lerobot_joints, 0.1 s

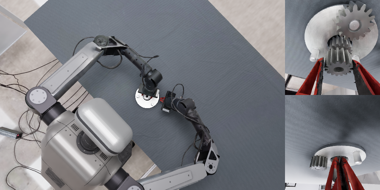R joints 18 144 -73 -3 -64 132, 364 -94 53, -20 40 -89, -90 -44 0, 0. L joints -20 172 -84 6 81 -116, 321 -25 56, -28 -14 -95, 49 -87 -1, 42. Camera 267 -36 1303, 3 3 -100, 71 -70 1
{"right_j1.pos": 18.0, "right_j2.pos": 144.4, "right_j3.pos": -73.2, "right_j4.pos": -3.5, "right_j5.pos": -63.9, "right_j6.pos": 132.1, "right_grip.pos": 0, "left_j1.pos": -19.9, "left_j2.pos": 172.0, "left_j3.pos": -83.8, "left_j4.pos": 6.4, "left_j5.pos": 81.1, "left_j6.pos": -116.2, "left_grip.pos": 42}

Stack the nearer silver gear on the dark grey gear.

{"right_j1.pos": 18.5, "right_j2.pos": 144.1, "right_j3.pos": -73.0, "right_j4.pos": -3.0, "right_j5.pos": -64.4, "right_j6.pos": 131.7, "right_grip.pos": 0, "left_j1.pos": -20.0, "left_j2.pos": 172.1, "left_j3.pos": -83.7, "left_j4.pos": 6.7, "left_j5.pos": 80.9, "left_j6.pos": -115.9, "left_grip.pos": 29}
